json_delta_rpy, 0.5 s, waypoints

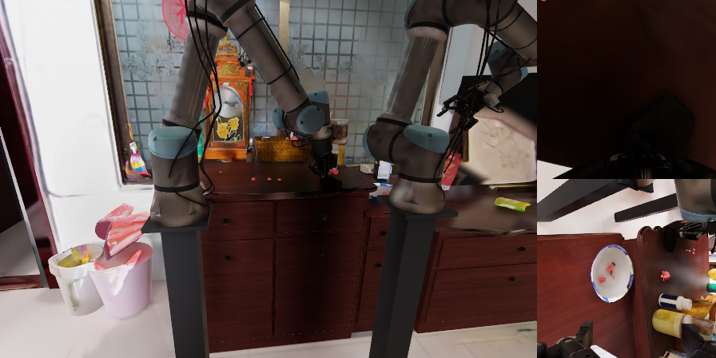R 322 -667 324, 15 73 -67, 15 65 74, 88. L 230 -140 136, 12 -20 -97, 50 -83 24, 9. Camera -715 199 445, 95 -13 -30, -13 -99 1

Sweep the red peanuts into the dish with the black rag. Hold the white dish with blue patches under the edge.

{"left": {"position": {"x": 1.3, "y": 42.2, "z": 0.4}, "rotation": {"roll": 0.8, "pitch": 0.2, "yaw": -3.5}, "grip": 0.00}}
